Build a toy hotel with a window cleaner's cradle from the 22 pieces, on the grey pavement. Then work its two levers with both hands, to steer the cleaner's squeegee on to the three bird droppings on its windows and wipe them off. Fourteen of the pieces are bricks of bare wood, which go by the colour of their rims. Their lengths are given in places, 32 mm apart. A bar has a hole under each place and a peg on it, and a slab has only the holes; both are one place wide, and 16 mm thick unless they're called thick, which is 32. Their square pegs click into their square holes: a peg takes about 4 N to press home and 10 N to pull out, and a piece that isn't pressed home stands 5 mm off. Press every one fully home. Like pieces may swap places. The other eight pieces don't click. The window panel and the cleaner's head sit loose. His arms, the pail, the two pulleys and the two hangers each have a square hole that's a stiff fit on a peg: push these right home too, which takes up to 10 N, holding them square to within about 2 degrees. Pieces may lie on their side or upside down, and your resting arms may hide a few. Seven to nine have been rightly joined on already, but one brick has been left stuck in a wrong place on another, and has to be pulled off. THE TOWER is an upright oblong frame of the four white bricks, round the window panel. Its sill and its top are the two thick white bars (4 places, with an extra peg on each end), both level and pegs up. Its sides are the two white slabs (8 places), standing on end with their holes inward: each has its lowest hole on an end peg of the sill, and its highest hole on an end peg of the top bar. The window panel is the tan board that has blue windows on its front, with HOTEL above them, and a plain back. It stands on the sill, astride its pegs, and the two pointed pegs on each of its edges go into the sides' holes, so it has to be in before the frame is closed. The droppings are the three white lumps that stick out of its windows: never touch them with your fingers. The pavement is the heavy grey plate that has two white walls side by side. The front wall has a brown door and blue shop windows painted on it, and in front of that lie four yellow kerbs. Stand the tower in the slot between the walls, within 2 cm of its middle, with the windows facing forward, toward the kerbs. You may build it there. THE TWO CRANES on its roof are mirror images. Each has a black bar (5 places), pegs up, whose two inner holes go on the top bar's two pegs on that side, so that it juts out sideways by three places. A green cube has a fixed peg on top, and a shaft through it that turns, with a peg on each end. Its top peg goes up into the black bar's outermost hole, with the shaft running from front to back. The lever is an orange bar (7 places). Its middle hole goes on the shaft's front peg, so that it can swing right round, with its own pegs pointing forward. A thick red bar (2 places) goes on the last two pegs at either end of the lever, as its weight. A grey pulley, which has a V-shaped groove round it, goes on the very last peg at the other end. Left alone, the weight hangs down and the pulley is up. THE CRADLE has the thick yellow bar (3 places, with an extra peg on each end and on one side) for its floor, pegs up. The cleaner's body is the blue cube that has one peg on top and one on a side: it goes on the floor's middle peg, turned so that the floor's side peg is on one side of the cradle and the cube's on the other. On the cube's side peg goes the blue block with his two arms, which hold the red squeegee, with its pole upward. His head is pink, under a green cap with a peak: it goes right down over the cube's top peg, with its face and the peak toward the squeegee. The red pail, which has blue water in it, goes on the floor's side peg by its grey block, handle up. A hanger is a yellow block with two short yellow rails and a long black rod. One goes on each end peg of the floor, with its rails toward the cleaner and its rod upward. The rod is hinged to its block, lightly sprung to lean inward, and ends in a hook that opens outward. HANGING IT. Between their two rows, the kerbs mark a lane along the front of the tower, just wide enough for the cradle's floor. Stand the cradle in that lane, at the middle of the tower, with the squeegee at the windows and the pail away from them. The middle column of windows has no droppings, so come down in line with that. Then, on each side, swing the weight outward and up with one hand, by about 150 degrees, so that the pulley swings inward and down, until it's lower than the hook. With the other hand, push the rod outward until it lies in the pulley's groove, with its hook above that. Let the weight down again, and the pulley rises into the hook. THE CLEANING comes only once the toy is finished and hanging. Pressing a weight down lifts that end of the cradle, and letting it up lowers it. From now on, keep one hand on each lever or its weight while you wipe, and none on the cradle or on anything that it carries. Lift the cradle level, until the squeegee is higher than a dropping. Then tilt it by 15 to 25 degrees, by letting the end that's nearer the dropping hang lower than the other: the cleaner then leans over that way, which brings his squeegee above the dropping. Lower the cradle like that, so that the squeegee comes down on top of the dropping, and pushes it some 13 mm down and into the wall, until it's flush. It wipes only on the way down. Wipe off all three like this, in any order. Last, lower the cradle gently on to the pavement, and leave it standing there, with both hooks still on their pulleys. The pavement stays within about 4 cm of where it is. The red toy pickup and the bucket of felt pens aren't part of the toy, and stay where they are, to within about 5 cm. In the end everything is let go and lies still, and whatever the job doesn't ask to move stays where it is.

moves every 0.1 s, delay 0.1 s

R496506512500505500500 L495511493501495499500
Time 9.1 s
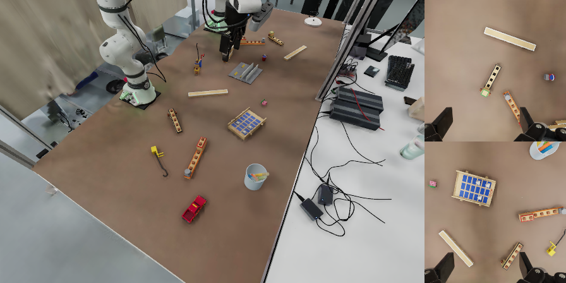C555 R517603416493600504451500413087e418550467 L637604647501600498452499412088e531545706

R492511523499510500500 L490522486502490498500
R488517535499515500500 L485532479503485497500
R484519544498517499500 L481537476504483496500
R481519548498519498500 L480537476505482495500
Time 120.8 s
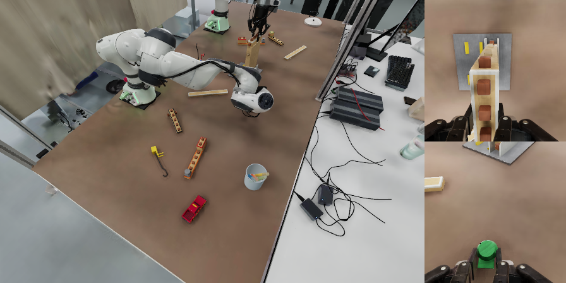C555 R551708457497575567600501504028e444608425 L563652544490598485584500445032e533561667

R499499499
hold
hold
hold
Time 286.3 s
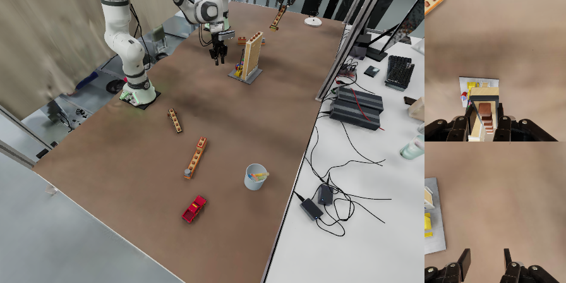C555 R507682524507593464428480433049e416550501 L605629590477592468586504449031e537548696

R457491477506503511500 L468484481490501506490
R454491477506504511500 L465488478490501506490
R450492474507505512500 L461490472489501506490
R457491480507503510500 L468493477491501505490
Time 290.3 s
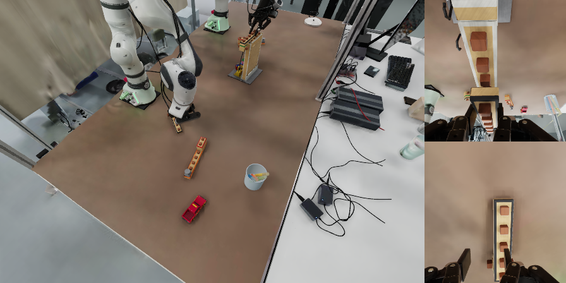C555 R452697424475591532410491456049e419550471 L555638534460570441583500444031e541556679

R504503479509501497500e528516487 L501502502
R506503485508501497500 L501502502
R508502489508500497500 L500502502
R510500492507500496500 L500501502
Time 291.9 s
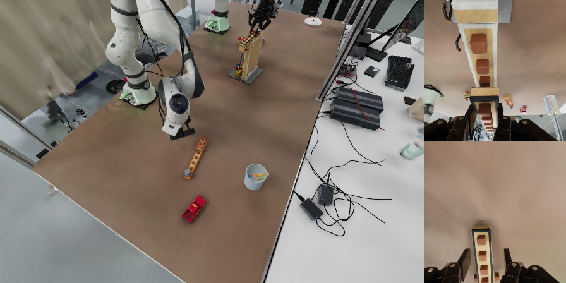C555 R450700412477588542409496459049e431558464 L556638534460570441583500444031e541556678

R506498501502500497500
R503499501
hold
hold
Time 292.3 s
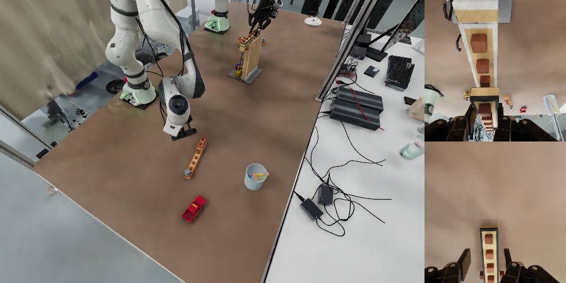C555 R452699413480588544409500459049e431558464 L556638534461570441583500444031e540556679

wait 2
R497509505 L500501500
R495515509 L500502500
R493520511 L500502499
R493517508 L500502499
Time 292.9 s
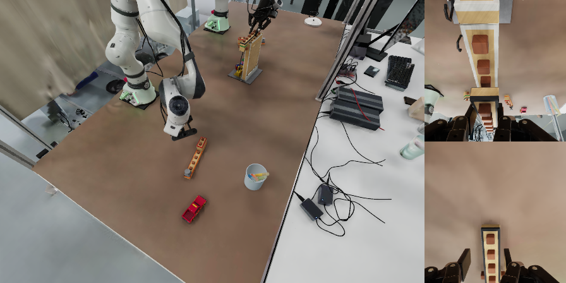C555 R452701414480587545409500459049e432558464 L556638534461570441583500444031e540556679

R494516506 L500502499
R495514504 L500502499
R496513504 L500502499
R495512504 L500502498
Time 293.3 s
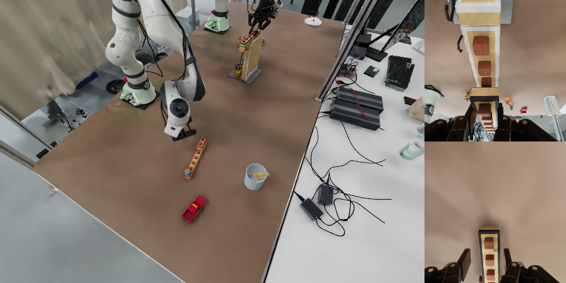C555 R451705417479587546409500459049e434560464 L556639535460570441583500444031e540556679

R495512503 L501502498
R495512503 L501503498
R496512503 L500504498
R496510502 L500504498
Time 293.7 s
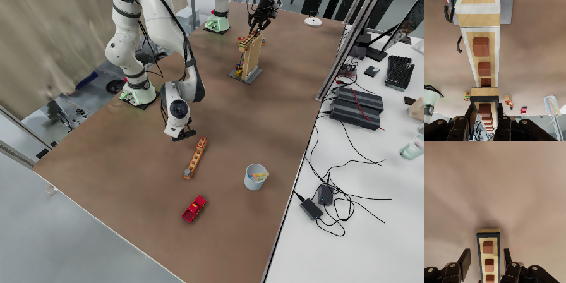C555 R450708418479587546409500459049e435561463 L556639535461570441583500444031e540556679

R497507501 L500503498
R497505500 L500502498
R498503499 L500502498
R498503499 L500501498
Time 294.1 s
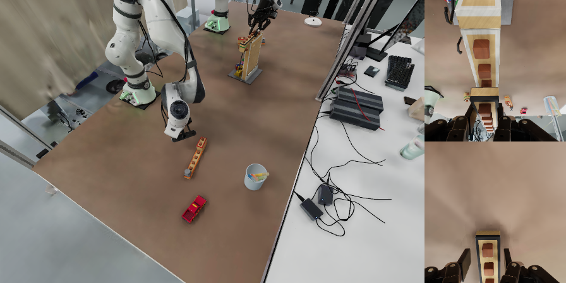C555 R450709419479586546409500459049e436561463 L556639535461570441583500444031e540556679

R498502499 L500501498
R498502500 L500501498
L500500498
L500500498
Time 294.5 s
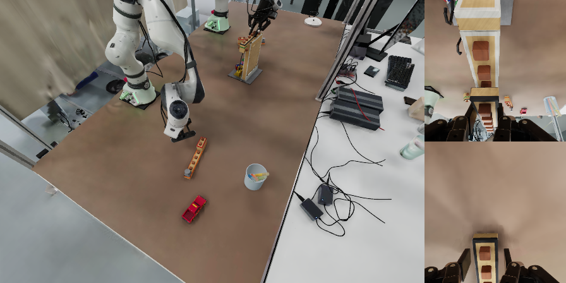C555 R449710418479587544409499459049e436561463 L556640535461570441583500445031e541556679

R501498502 L499499498
R502497502 L499498498
R502497502 L499498498
R501497501 L499498498
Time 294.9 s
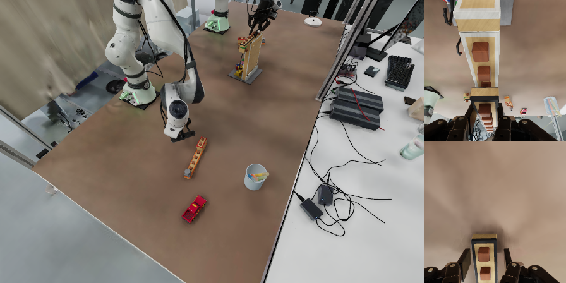C555 R449710418480588544409499459049e436561463 L556640535461570441583500444031e541556678

R501498501 L500498498
L500498498
hold
hold
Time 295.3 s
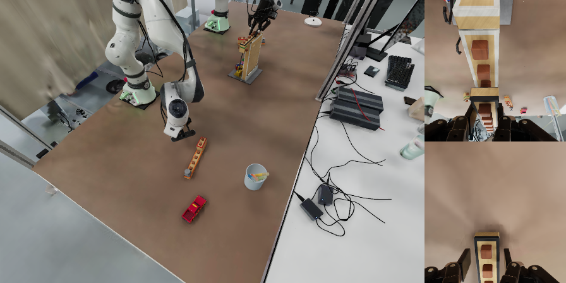C555 R449710419481588544409500459049e435561464 L556640534461570441583499444031e541556678

hold
hold
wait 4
R499500499500500501460 L500501501
R499500499500500501460 L500502501
